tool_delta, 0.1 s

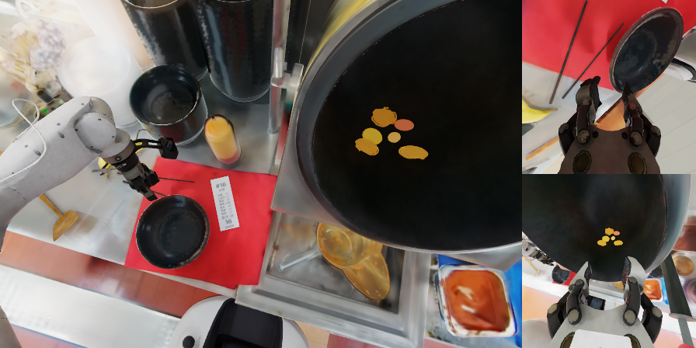R 320 300 71, -3 60 80, 99 13 -6, 57. L -298 772 207, 21 91 -37, 45 -43 -79, 38. Camera 872, 0 95 32, 100 0 0

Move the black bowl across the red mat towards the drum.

R496495507499497500499 L501500508500500500500
